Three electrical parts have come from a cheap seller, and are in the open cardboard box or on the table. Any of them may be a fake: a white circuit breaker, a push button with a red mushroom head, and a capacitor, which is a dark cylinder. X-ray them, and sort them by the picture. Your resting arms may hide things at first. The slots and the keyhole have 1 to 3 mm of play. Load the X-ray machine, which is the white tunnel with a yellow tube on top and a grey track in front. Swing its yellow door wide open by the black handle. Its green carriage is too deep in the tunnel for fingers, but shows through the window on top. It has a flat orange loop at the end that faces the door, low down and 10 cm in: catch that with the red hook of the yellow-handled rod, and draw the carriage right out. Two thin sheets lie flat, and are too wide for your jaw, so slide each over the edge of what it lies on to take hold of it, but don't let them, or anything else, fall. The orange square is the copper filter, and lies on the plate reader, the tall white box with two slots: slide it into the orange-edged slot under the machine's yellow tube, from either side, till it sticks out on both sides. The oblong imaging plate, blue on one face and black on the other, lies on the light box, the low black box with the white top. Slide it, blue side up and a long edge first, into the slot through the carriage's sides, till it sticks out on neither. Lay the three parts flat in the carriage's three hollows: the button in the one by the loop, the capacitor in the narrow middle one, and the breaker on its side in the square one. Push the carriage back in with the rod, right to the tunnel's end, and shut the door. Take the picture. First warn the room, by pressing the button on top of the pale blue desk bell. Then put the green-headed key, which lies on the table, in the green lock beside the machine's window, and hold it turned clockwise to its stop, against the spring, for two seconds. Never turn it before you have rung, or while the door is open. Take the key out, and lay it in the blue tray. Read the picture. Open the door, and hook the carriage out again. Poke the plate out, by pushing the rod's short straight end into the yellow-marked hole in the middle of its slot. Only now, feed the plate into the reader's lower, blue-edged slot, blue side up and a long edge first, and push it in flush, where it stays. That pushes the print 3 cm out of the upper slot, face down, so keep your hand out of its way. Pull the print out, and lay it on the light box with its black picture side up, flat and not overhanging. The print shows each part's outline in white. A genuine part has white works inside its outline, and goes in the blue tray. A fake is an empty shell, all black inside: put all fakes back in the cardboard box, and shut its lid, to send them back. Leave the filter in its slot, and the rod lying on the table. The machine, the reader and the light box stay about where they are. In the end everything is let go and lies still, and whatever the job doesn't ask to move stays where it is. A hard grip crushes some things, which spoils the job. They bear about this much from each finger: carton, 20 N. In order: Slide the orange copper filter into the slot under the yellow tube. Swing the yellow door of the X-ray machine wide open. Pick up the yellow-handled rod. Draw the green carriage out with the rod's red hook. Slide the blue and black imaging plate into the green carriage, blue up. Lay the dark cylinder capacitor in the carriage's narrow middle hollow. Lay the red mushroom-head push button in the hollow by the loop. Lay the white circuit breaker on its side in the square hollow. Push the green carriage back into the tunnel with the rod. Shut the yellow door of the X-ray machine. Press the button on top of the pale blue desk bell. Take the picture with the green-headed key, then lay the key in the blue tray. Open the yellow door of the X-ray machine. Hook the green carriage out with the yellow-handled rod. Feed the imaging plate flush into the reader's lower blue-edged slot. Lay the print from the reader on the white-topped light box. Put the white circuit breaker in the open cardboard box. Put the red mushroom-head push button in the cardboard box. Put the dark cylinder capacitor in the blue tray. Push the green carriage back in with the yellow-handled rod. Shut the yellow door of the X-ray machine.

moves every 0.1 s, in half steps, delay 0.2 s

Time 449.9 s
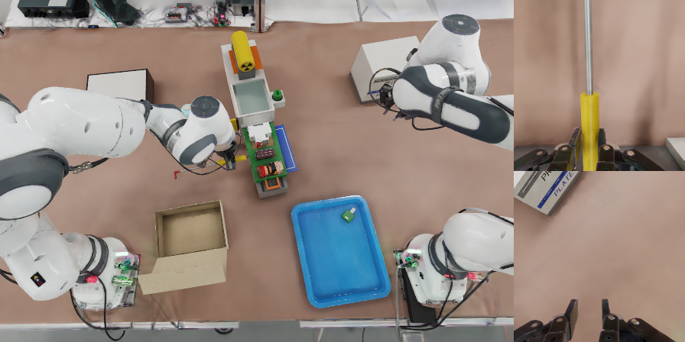C570 R601706369501600500577499437027e624594260 L477747351509600502478500597018e403602295

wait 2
L496500500
L492500500
L482500498
L472500496
L460500492
L446500490
L434500486
L424500484
L418498482
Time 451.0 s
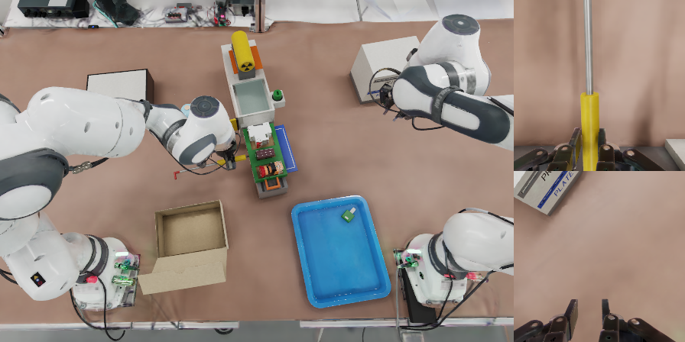C570 R601706369501600500577499437027e624594260 L476747351509600502477500597018e403602294

L418494480
L418490478
L416488476
L422472478
L426458478502504496490
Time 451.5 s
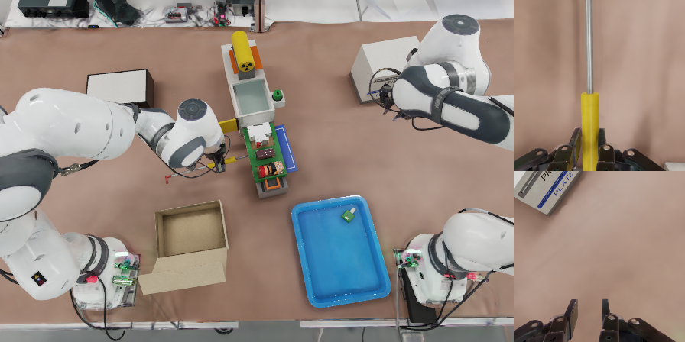C570 R601706369501600500577500437027e624594260 L466749348507600501476501597018e399600292

L450426476504510496490
L468402470504514496490
L500390436504532498490
L527390406504548498490
L561414364504568500490
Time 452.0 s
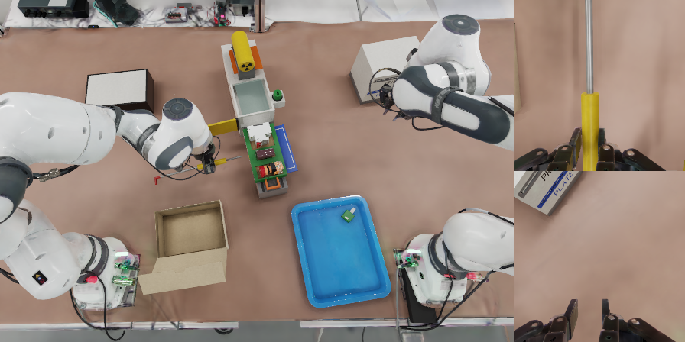C570 R601706369501600500577500437027e624594260 L461741345508600500480501598018e392596286

L581442336504582500490
L593472323504590500490
L597494321502594500490
L601506327502594500490
L609514333500594500490
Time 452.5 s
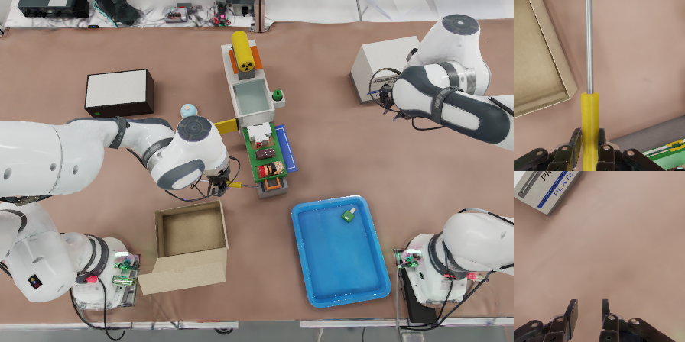C570 R601706369501600500577500437027e624594260 L478731316507600498526500596018e389594276

L617524339500594500490
L621534341498594502490
L623546345498594502490
L625554347498594502490
L619574361498586500490
